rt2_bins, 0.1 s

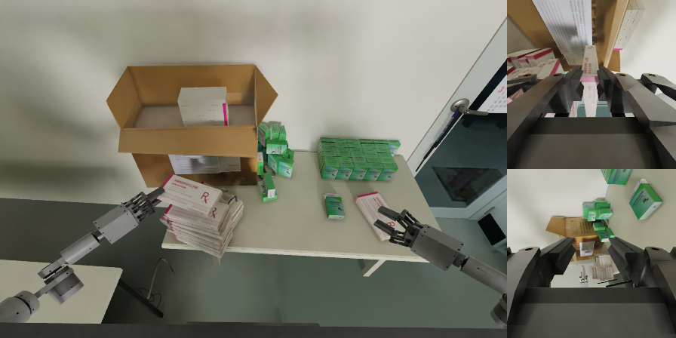R 511 -407 252, 73 65 -21, -19 -11 -98, 50. L 595 323 248, 74 -67 -2, 0 -2 100, 16. Base. Camera 105 -1 932, 67 0 -75, 1 -100 0

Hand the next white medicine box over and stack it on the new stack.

0 127 143 139 132 120 139 76 128 106 131 129 128 124 255 128 128 128
